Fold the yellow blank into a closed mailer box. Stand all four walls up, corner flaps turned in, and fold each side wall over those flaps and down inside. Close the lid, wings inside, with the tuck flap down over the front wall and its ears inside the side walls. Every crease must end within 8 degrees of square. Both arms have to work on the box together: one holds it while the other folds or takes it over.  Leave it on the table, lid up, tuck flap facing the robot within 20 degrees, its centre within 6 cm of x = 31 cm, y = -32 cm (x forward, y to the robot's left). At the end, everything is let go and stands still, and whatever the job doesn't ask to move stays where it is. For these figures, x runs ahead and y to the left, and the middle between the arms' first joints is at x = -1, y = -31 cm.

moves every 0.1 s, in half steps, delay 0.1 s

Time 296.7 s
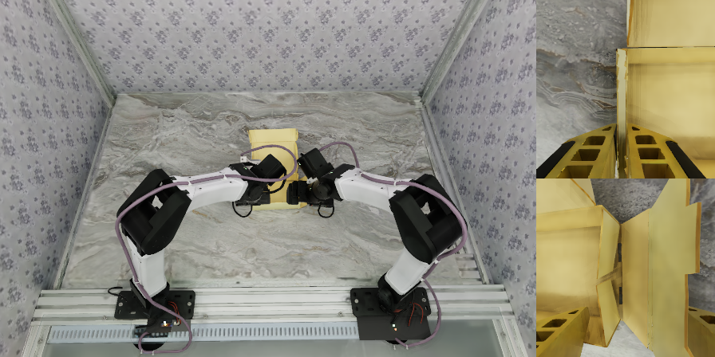C559 R529731370479593530598521503073 L490730373496591542600502505006

R499508496
R499506496
R499506496
R499506496
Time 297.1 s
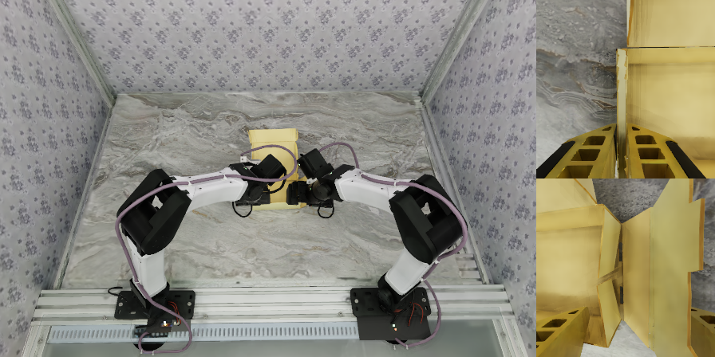C559 R529732370479593530598521503073 L490730373496591541600502505006

R502506496
R502506496
R503506498
R503506498
R503506498
R502506496
R503504498
R503504498
R503504498
R502504499
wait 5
R502504496
R502504493
R501504494
R501502492
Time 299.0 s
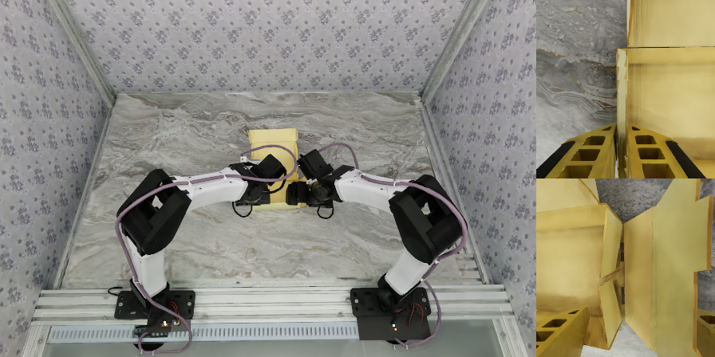C559 R529732370478593530598522504073 L490730373496591541600502505006

R501500504494498499500
R501500514490498497500
R501500530485496497500
R503498539479496496500
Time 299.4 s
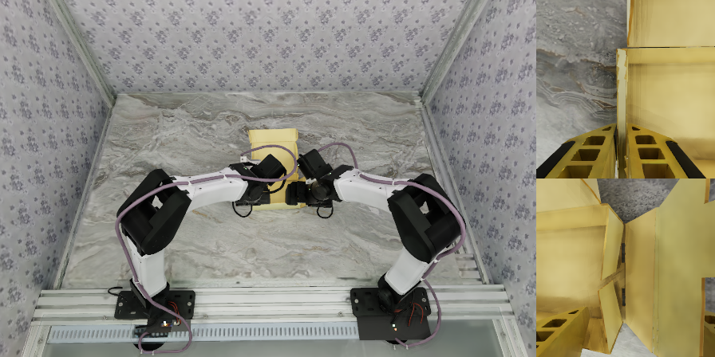C559 R528733370479593529598521505073 L490730373496591541600502505006

R504490537482498499500
R505484539487500500500
R505482539491502502500
R504482540494502502500
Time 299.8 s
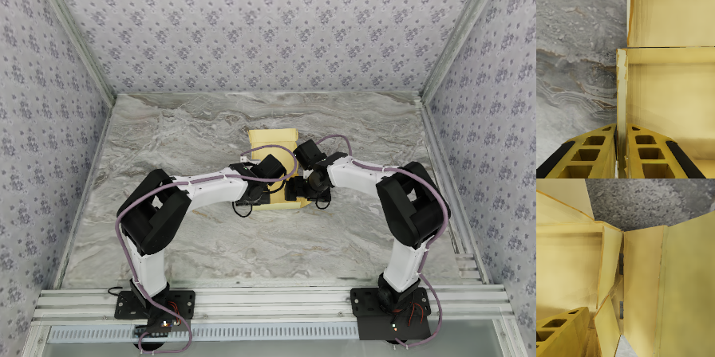C559 R528734373481597518598518506073 L490730373496591541600502505006

R504480540
R506480536502504506490
R508480532503504508490
R508478532503504508488
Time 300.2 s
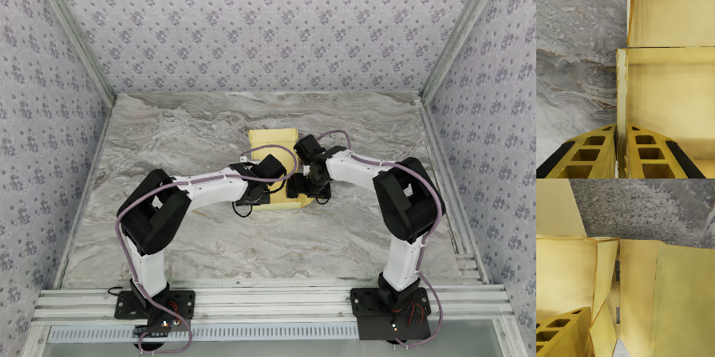C559 R529734375482597514598518506066 L490730373496591541600502505006

R508478529503504508493
R508478529505504506492
R506476531506506508495
R504476530508506507500
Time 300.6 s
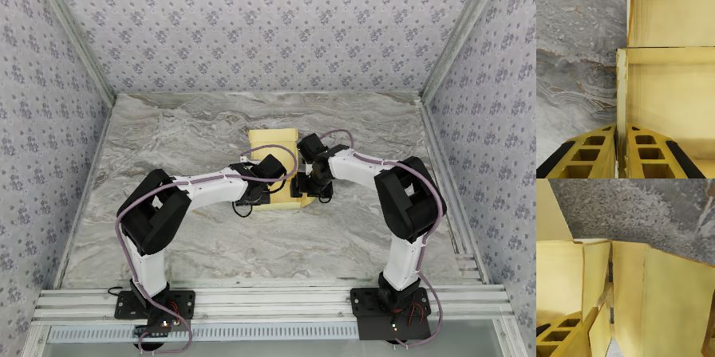C559 R530734375481597513598518506055 L490730373496591541600502505006

R502476529508506507500
R501476527507506505500
R501476527507506505500
R501476527507506505500
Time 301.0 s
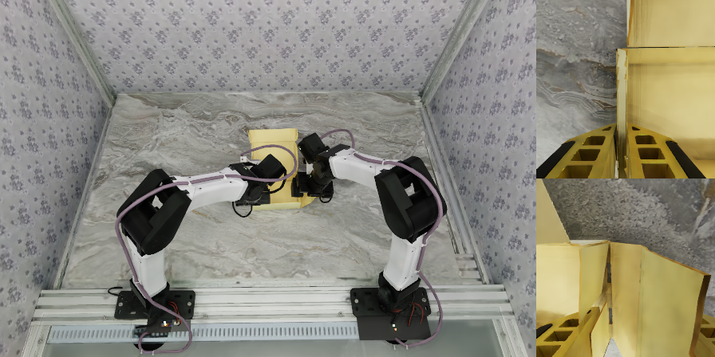C559 R531734375481597513598518506053 L490730373496591541600502505006

R498476527508504507500
R496478524507502505500
R495482519507502505500
R496486514505502503500
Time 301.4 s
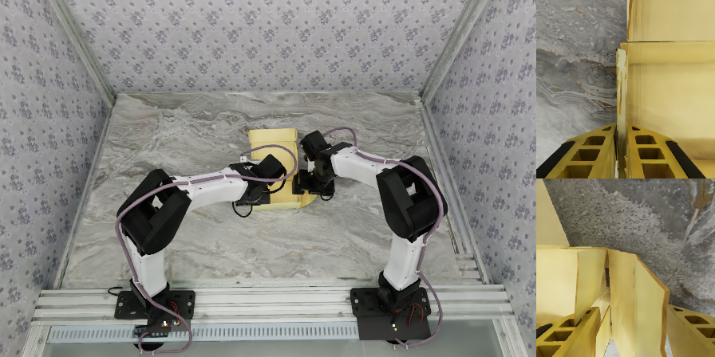C559 R531733377480597513598520504053 L490730373496591541600502506006

R497490510
R499492508
R498492507
R499494506
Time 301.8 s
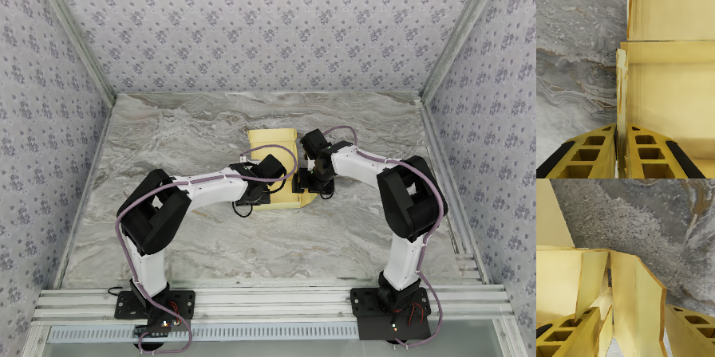C559 R531733377479597514598520504053 L490730373496591542600502506006

R499494506
R499494506
R499494506
R499494506
R498494504
R498494504
R498496504
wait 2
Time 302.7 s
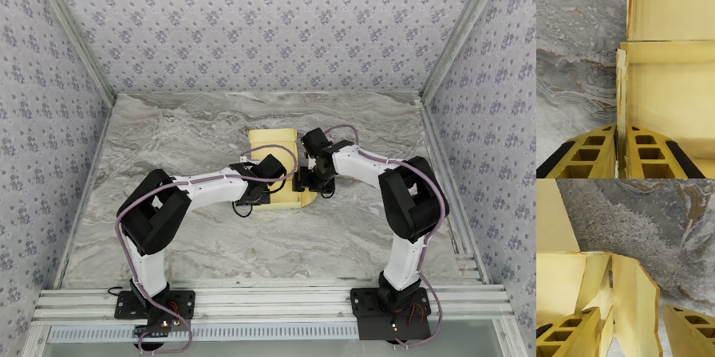C559 R531731378479597515598521504053 L490730373496591542600502505006

R499504498
R498504497
R498504497
R498504497
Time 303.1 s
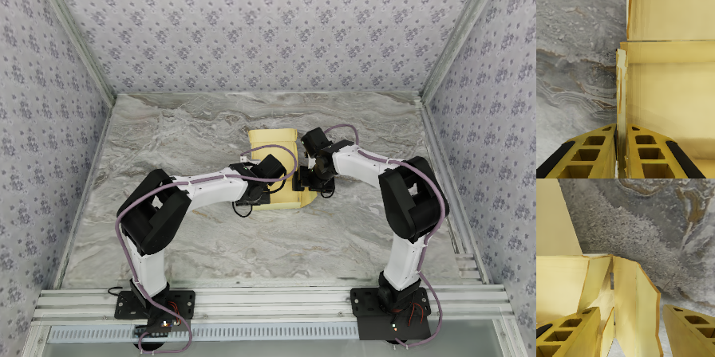C559 R531731378479596515598521504053 L490730373496591542600502505006

R499504496
R499504496
R500504497
R500504490
R499504483500498497500
R497504480499500496508
R493506475499500496508
R496508475498498494505
R504510479
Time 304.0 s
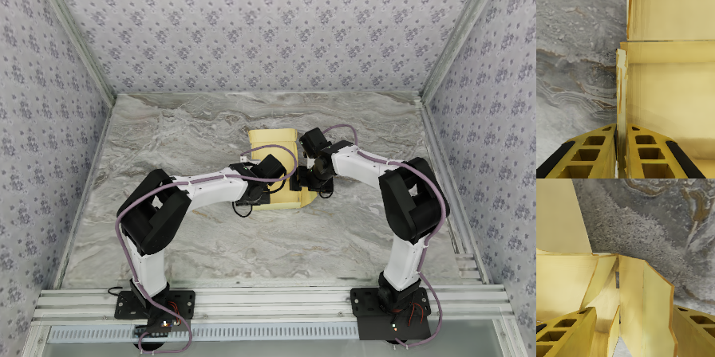C559 R529731378478596516598522504060 L490730373496591542600502505006

R505512483498500494506
R502512486498500494506
R500512487498500497509
R496514488498500497506
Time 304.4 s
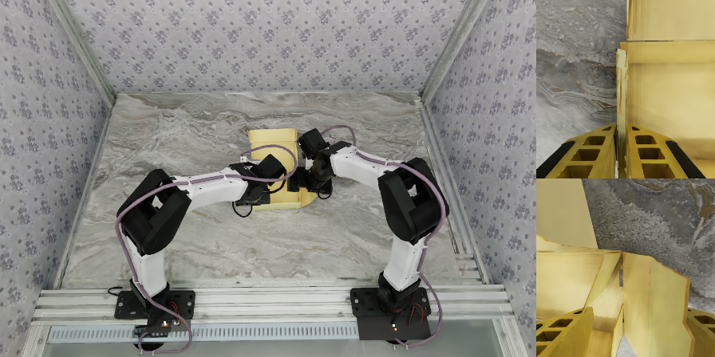C559 R529731377478596516598522504067 L490730373496591542600502505006

R497512490
R498514488
R500514497
R501514507
